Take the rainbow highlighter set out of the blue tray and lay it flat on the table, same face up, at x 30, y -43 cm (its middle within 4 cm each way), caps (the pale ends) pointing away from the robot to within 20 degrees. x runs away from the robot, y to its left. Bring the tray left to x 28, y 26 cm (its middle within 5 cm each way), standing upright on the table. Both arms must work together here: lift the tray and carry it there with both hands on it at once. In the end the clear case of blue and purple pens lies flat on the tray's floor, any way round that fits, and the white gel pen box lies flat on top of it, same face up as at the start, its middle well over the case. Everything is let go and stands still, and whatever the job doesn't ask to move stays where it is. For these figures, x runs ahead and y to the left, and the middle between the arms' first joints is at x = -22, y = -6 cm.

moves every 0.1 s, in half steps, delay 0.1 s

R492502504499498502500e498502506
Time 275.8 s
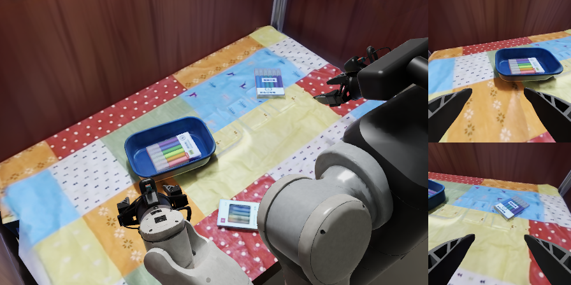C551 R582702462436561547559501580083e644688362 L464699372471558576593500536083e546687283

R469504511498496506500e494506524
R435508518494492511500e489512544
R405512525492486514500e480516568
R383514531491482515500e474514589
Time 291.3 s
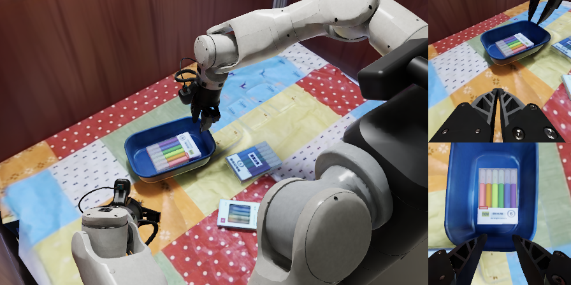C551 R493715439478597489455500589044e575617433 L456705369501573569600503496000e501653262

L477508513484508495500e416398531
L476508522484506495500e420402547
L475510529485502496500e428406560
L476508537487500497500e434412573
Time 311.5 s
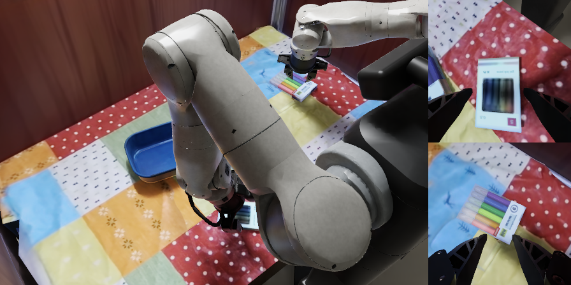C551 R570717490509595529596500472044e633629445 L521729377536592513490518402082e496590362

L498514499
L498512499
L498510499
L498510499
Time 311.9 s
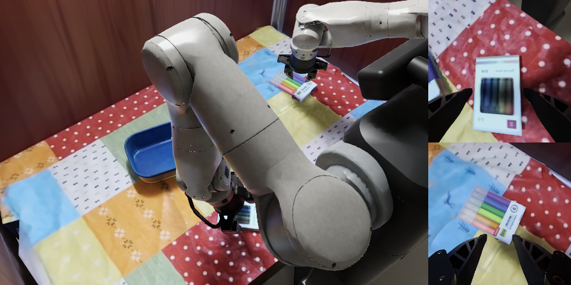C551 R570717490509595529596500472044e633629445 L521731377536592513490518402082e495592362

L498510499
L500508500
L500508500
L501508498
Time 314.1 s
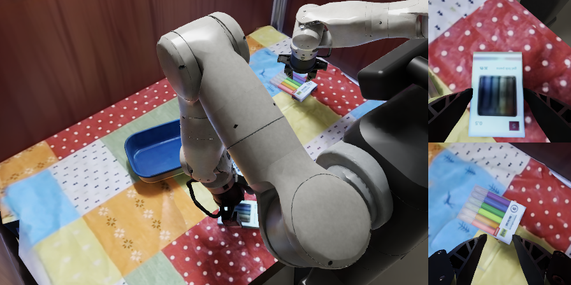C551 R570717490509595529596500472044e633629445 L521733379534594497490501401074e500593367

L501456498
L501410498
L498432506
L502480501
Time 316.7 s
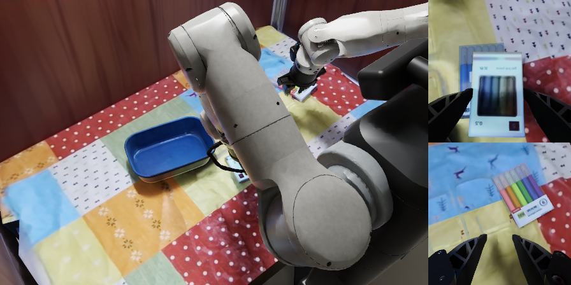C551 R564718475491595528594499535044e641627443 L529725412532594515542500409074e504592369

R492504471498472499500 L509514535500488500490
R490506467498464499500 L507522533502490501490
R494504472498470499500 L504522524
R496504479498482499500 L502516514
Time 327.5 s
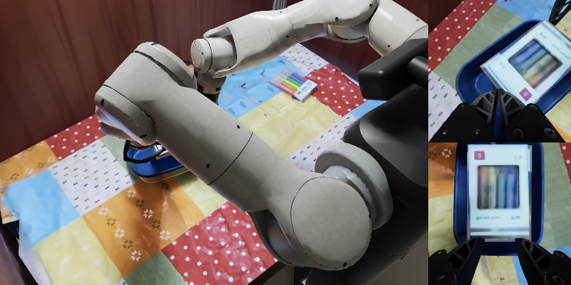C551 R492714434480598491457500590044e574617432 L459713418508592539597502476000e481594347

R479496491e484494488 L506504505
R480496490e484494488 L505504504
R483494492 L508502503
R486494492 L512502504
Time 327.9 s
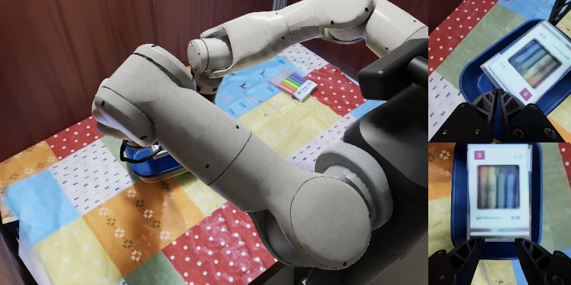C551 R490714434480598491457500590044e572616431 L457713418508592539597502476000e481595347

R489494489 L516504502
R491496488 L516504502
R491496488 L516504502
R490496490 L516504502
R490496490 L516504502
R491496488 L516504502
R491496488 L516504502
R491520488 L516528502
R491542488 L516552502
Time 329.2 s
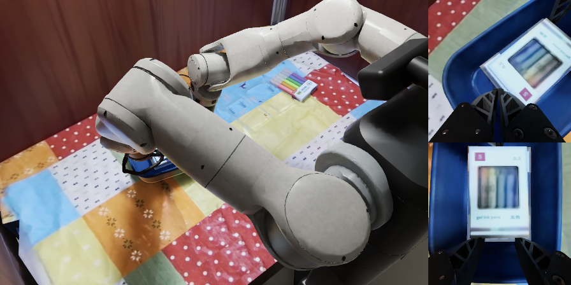C551 R489726434480597490457500590044e569625429 L457726418508592539597501476000e479604351

R492524494 L515526509
R492516491 L517520508
R500504497 L508508503
R510496500 L498500499
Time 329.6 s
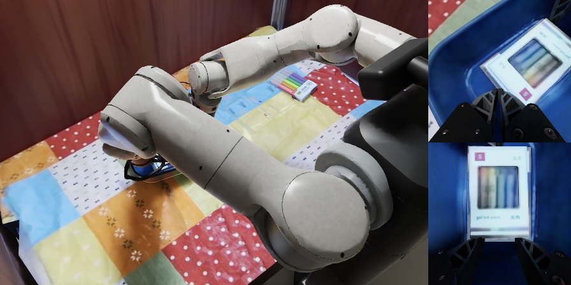C551 R489732434480597490457500590044e569628428 L457731418509592539597501476000e479608352

R515462504 L491464495
R515430504 L482434491
R509422507 L484426495
R508432503e528460519 L491438493
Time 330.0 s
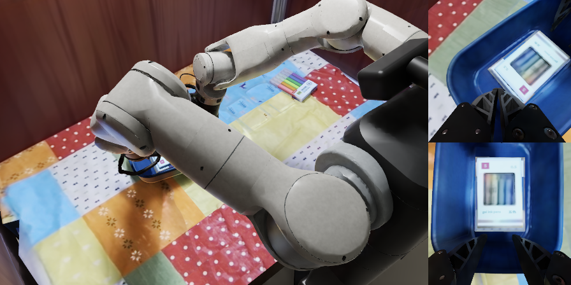C551 R492723435479597490457500590044e573622432 L455722418510591540597500475000e479604349

R506462499498516503500e531486522 L495468491500496497540
R502484497495530506500 L493490492500490497540
R508498493495534506500 L496504489499486494535
R509500492495534506500 L495500491499484494516
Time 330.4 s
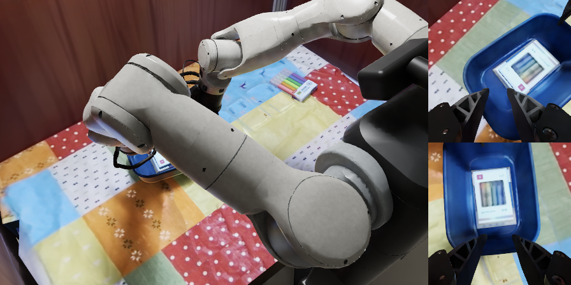C551 R493716437474596493470500596044e579619436 L454716416510591540598498480035e479599346

R509500489494534505500 L493500492499484494505
R507500491494536505500e521506512 L495498496501484496500
R506500492495536506500e518500509 L494500495501484496500
R508500499496534505500 L495500494499484494500
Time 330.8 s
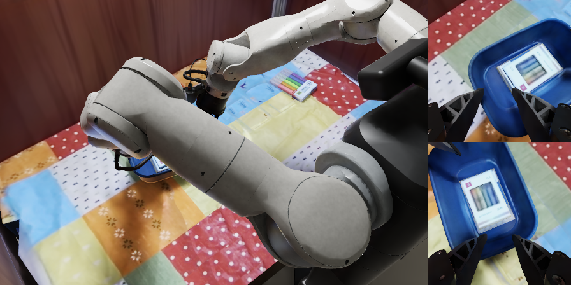C551 R494716436469595497497502600044e585621439 L452715415509591542599494492045e478599344

R508498496495534506500 L493500492499484494500
R508498493495534506500 L495498494501484496500
R509500492495534506500 L495498494501484496500
R506500495495534506500 L495500494501484496500
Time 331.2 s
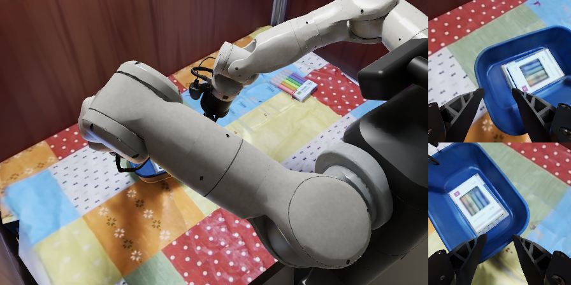C551 R496715436465593504523505597044e589623441 L451715414507590543599490504045e477598342

R508500493494534505500 L495500494500484497500
R506498495495536506500 L495500494499484494500
R508500496496536505500 L496498495499484494500
R509500495495534504500 L492500494501484496500
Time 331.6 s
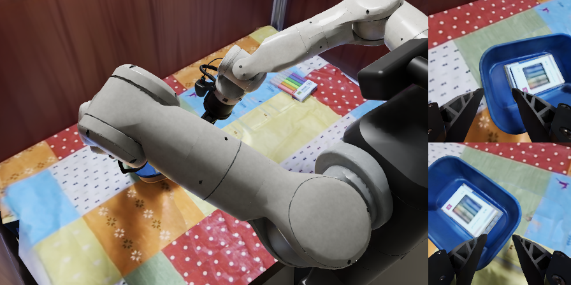C551 R497715437462592511548509588044e591625442 L449715413505590544598487516045e476598340

R508500493495534506500 L494498495501486496500
R508500496495536506500 L493500492499484494500
R511500493494536505500 L495498494501484496500
R508498496495534506500 L495500494501484496500
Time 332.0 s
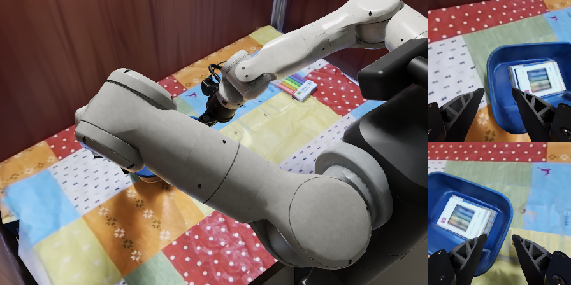C551 R498715437462591519569514572044e593627443 L448714412503589545595483527045e475598338

R508500493495534506500 L495500494499484494500
R509500495495536506500 L495500494498484496500
R508500493495534504500 L494500495500486497500
R508500493495530504500 L496500495501488496500
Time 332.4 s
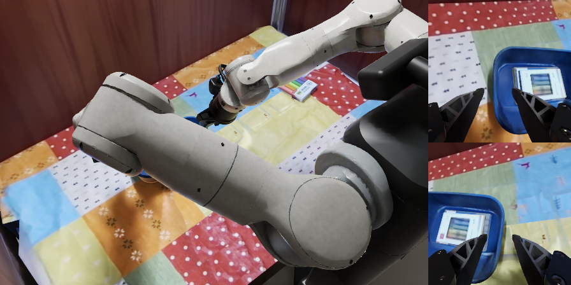C551 R500714437464589527584519551044e593630443 L446714411501589545590480538045e475598336

R502500494498516503500e503520500 L498500496500494497500
R502502494e506516499
R502502494
hold
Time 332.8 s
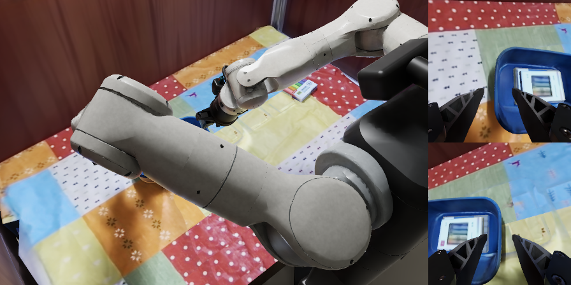C551 R500714437465589529588521542044e593633442 L446714410501589545588478542045e474598336

hold
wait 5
R494524505 L501524508
R487546507 L502546517
R487556507498502499500 L505556516500502500500
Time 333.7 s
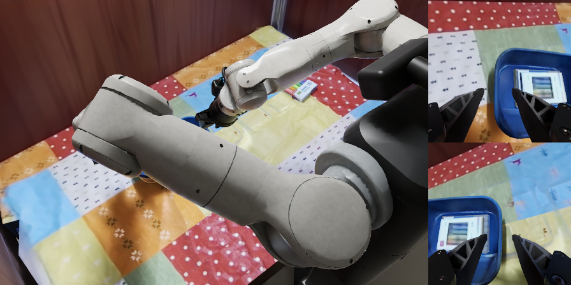C551 R499717437465589529588521542044e592634442 L446717411500589545589479541045e474600337

R487552507 L501550518
R492530507500502500460 L501530511500502500460
R499512502501502498460 L500512503500500500460
R499502502502500501470 L497500500500500500469
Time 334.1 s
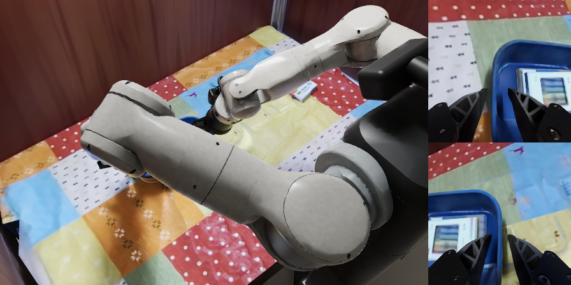C551 R497724438466590528589521541020e590638440 L447724414501590545589479540023e474607342

R499502502502500501490 L500500500500500500488
hold
hold
hold
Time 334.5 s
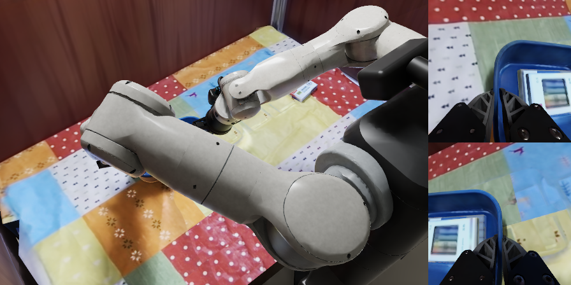C551 R497724438466589529589521540004e590638440 L446724414500590545589480540005e474606342

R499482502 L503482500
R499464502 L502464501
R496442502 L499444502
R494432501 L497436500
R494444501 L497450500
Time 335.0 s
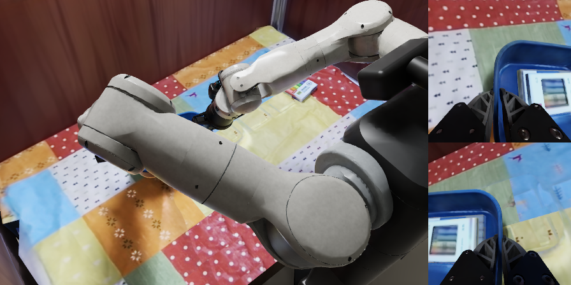C551 R498718438467590529589520540003e590635441 L446717414500590544589480540005e475602340

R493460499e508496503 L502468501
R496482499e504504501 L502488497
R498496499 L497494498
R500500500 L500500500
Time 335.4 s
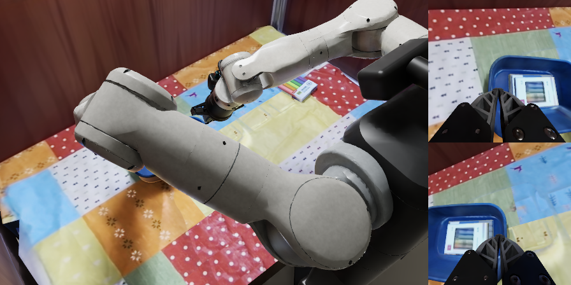C551 R497711438465589529589521541000e592633442 L447711415501589545589479540000e475597338

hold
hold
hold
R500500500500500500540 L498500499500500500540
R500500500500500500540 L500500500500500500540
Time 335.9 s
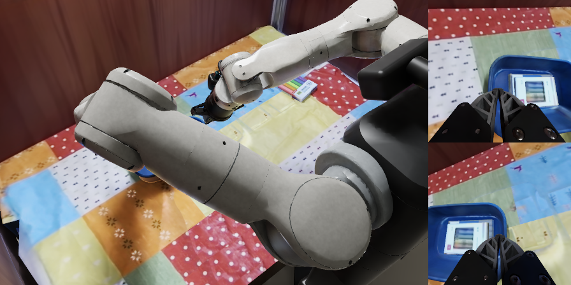C551 R497711438466589529589521541005e592633442 L447711415501589545589479540005e475597338

R500500500500500500534 L500500500500500500535
R500500500500500500514 L500500500500500500516
L498500499500500500505
hold
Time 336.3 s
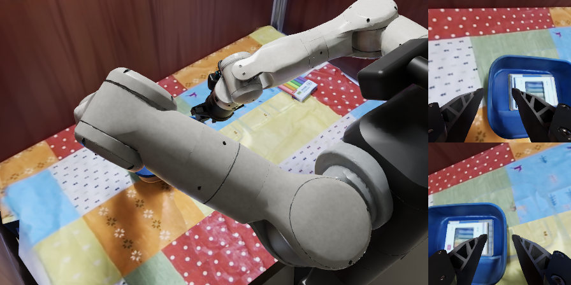C551 R497711438466589529589521541043e592633442 L447711415501589545589479540045e475598338

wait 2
R512520494 L496520489
R523536490 L493540479
R520534490 L496534479
R505530496 L499528494
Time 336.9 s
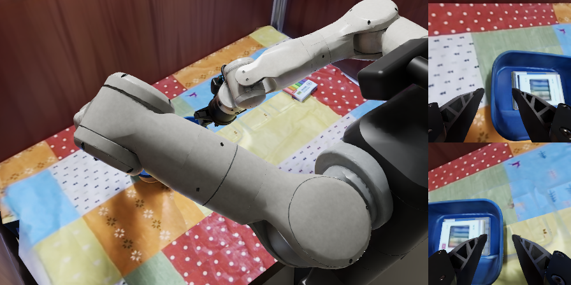C551 R499715437465589529589521540043e593635442 L446715412501589545589479540045e475600338

R495530504 L499528507
R498534503 L502534507
R498526503 L501522508
R496522502 L504518508
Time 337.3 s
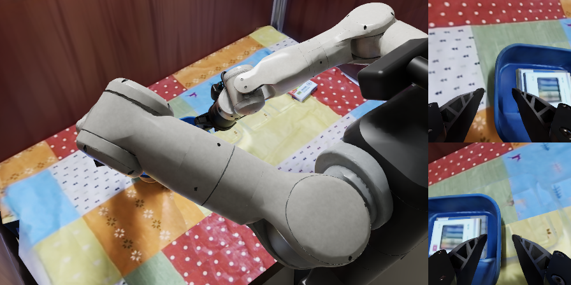C551 R499720437465589529589521540043e592637441 L446721412501590544589479540045e474604340

R496518502 L503514510
R497516500 L502514507
R499512502 L501510506
R499512502 L504510505
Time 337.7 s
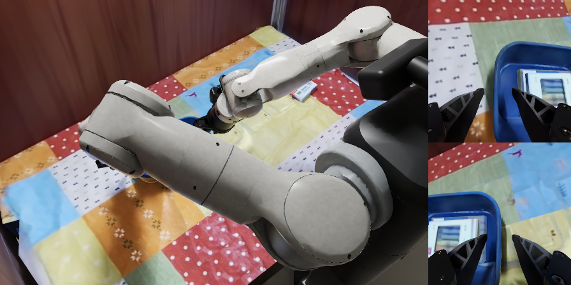C551 R498723438465589529589521540043e591639440 L446724414501590544589479540045e474606341

R498512503 L502510507
R497512500 L502510507
R499510502 L502508504
R500506500501500498460 L502504504502500501460
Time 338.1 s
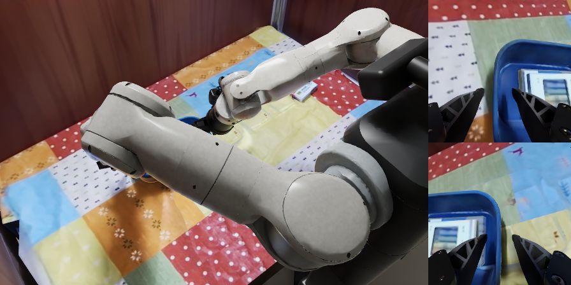C551 R497725438465589529589521540043e590640440 L446725414501590544589479540045e474608342

R500504500501500498460 L502500504502500501460
R500502500500500500470 L503500502500500500469
R502502501500500500490 L502500501500500500488
hold
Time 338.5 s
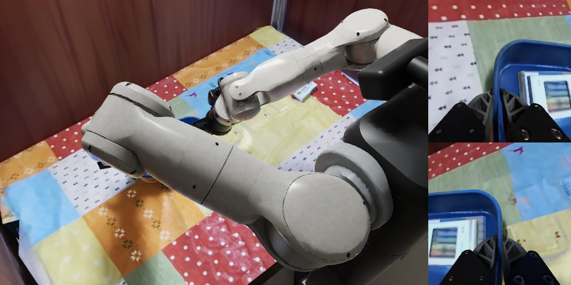C551 R497725438466589529589521541004e590640440 L446726415500589545589479540006e474608342

hold
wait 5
R502488501 L500488500
R500476500 L500476500
R499460502 L499460502
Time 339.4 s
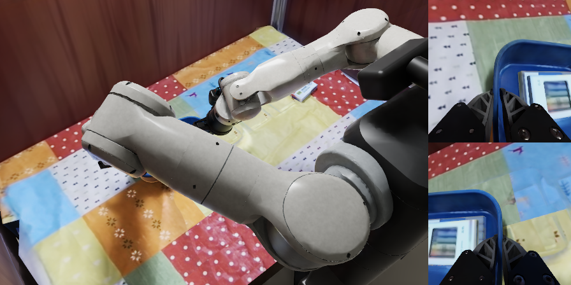C551 R498725438466589529589521541004e590639440 L447725415500589545589479540006e474607342

R497448500 L497452500
R497448500 L497450500
R496452499 L497454498
R496464499 L497468498
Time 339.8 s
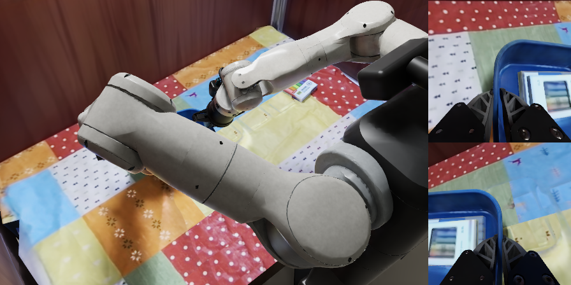C551 R498716438466589529589521540004e591636441 L447716415500589545589480540006e475601340

R497474500 L497478500
R498486499 L498488499
R496490499 L497494498
R497494498 L497498498
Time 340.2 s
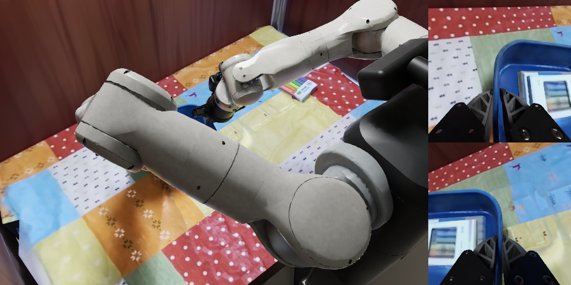C551 R498713438466589529589521540004e592634442 L447712415500589545589480540006e475598338

R497494498
R496494499
R496494499 L497498498
R497496500
R498496499
hold
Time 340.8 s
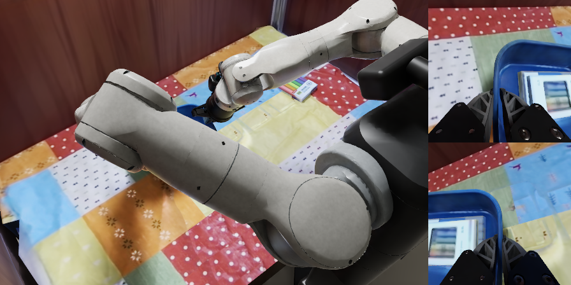C551 R498712438466589529589521541004e591634441 L447712415501589545589479540006e475598338

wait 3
R479500484 L479500481
R460500467500498500497 L461500462500498500496
R447500457 L450500451
R446502456500498500496 L448502452500496500496
R451502459 L451500455
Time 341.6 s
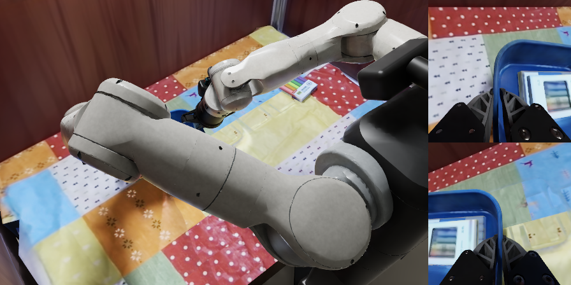C551 R490712431466589529588521542004e584634438 L439712407500589545589479541006e474599334

R451502459500498500496 L451500455
R447502457 L448500452499498502496
R451502459500498500496 L451500455
R451510459e456522459 L454508454500496500496
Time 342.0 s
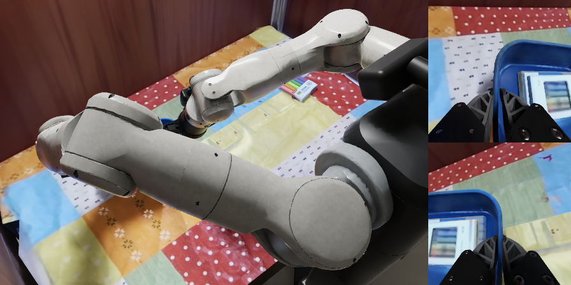C551 R479711422465589528588521543004e573636431 L429712398499589545588479543006e472601329

R449516458500498500496e455526450 L451516452
R458520463 L461518459
R465528473 L466524469
R472534478500498500496 L470530477
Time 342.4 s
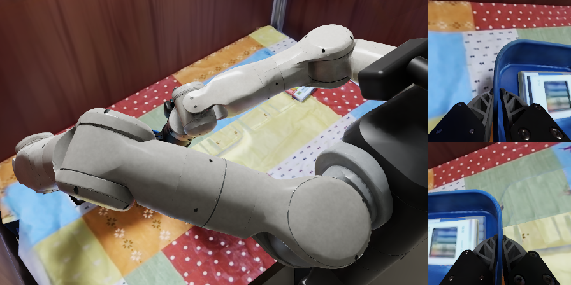C551 R470714414464589528587521544004e565639422 L420714389498589545587479544006e470604326

R478536480 L477534477500498500496
R484528488 L484524485
R489526491 L489520491
R494524495 L492520497
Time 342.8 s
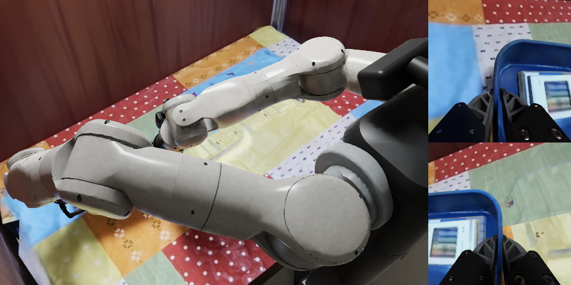C551 R465719410464589527587521545004e561642416 L415720384498589545587479545006e469610326

R497522498 L495518496
R497518498 L497516498
R498516499 L496512499
R498514499 L497510500
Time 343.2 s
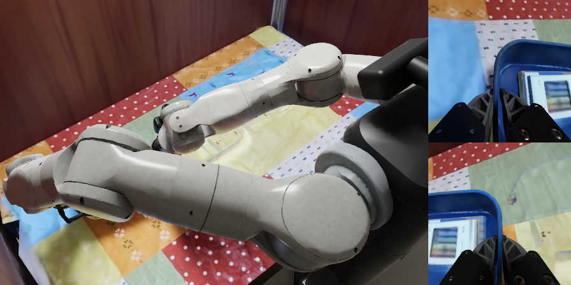C551 R464722409464589527587521545004e559643413 L414723383498589545587479545005e468613327

R499512502 L497508500
R500514503 L499510502
R503514502 L500510503
R503514502e504516495 L502510504
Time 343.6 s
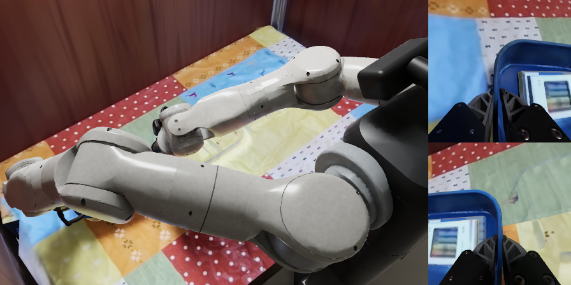C551 R463724409464589527587521545004e559644411 L414725383498589545587479545005e468614327

R502510504e504514495 L502504504
R503508502 L502502504
R503504502500500497536 L502502504498500499536
R503504502500500497536 L502500504500500500536
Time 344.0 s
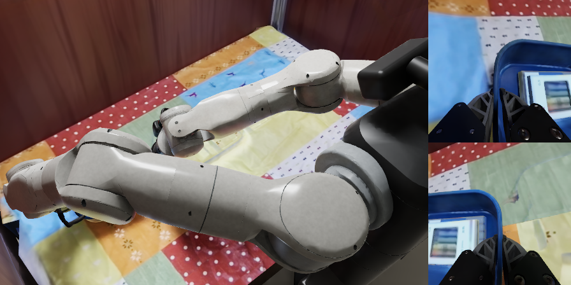C551 R463725409464589527586521545009e559646411 L413726383498589545587479545009e468615327

R503504502500500500526 L505502506500500500527
R503504500500500500507 L506502505500500500508
R503504500
hold
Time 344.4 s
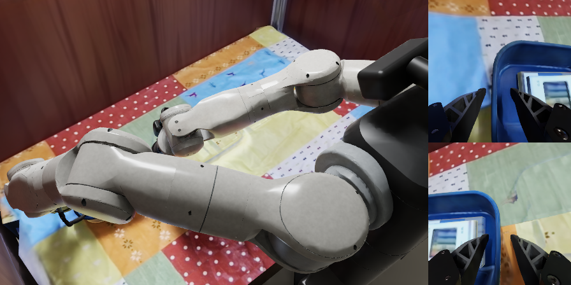C551 R463725409464589527587521545039e559646411 L414726383497589545587480546040e468614327

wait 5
R506472495 L500470490
R514442488 L499442482
R515412484 L498418470
R517400481 L504412465
